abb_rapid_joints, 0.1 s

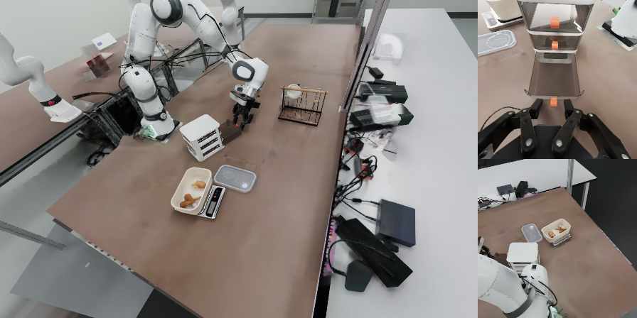R joints 61 37 -35 -115 3 118 142, 444 152 24, -28 -46 -84, -89 46 4, 48. Camera 880 -602 744, -34 56 -76, 91 41 -10
MoveAbsJ [60.8,37.0,-34.7,-114.7,3.1,117.7,141.9], vmax, fine, tool0;
g_MoveTo 47.7;

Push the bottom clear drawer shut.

MoveAbsJ [64.2,35.1,-37.8,-120.2,-1.7,117.7,144.8], vmax, fine, tool0;
g_MoveTo 48.4;
